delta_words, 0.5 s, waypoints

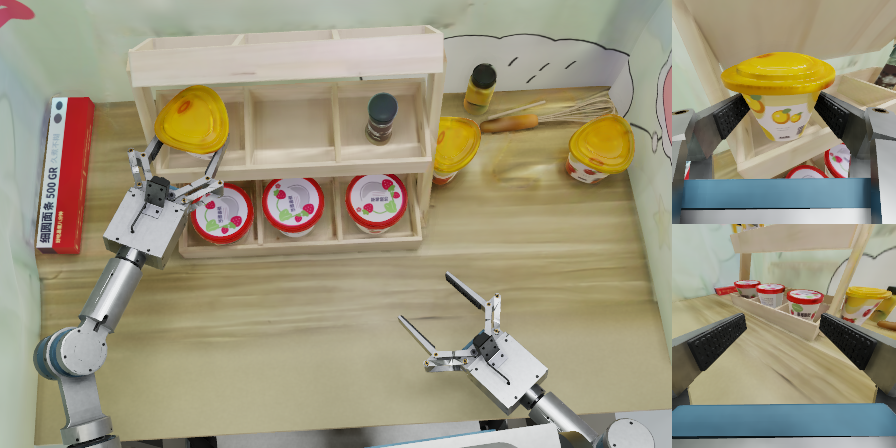R 132 1176 288, -65 24 72, 74 -2 67, 92. L -196 1018 493, 32 19 93, 94 7 -33, 76. Camera 1277, 0 95 32, 100 0 0

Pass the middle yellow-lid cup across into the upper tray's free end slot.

R right 2 up 1 near 2 tipaway 0 open 2 L down 3 away 3 tipnear 2 close 6
